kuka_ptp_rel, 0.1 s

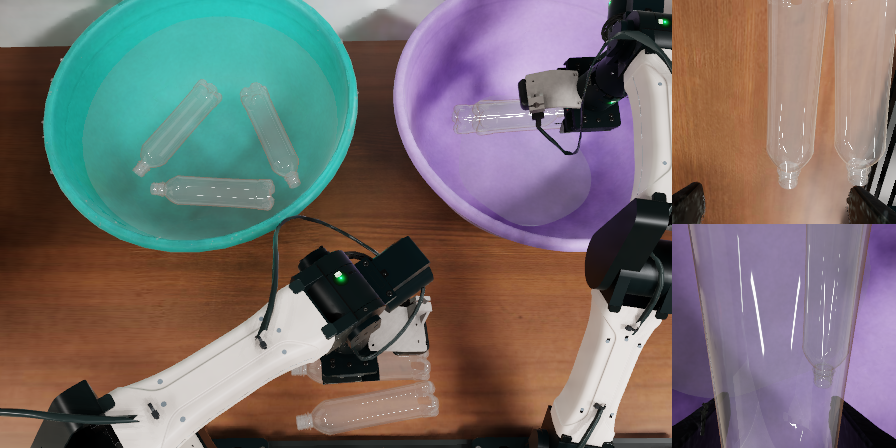R joints -10 133 133 -77 -7 -102, 498 -307 153, 24 8 -97, 97 6 25, 49. L joints -54 87 72 -74 2 32, 149 28 150, -1 -5 -100, -100 -6 2, 67. Camera 19 34 900, 37 1 -93, -1 -100 -2

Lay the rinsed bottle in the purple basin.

R: PTP_REL {A1 -0.03, A2 0.37, A3 0.07, A4 -0.08, A5 0.36, A6 -0.37}
R: GRIP(6.3)
L: PTP_REL {A1 -0.13, A2 0.28, A3 -0.27, A4 0.18, A5 0.05, A6 -0.01}
L: GRIP(68.0)
